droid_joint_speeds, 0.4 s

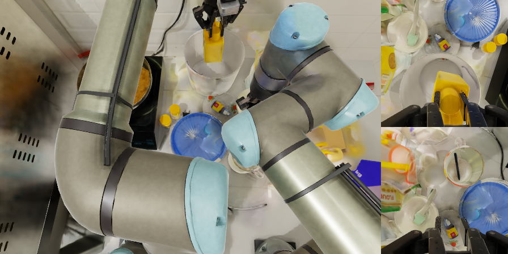R joints -58 -84 -105 -81 88 5, 451 -114 271, 2 -1 -100, -47 88 -2, 30. L joints -97 -119 -54 -97 89 -23, 673 3 325, -1 0 -100, -27 96 0, 30. Camera 189 41 841, 32 4 -95, 5 -100 -3

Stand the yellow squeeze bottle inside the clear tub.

[0.00, 0.00, 0.00, 0.00, 0.00, 0.00, 0.65, -0.01, -0.04, 0.05, -0.02, 0.00, -0.01, 1.00]
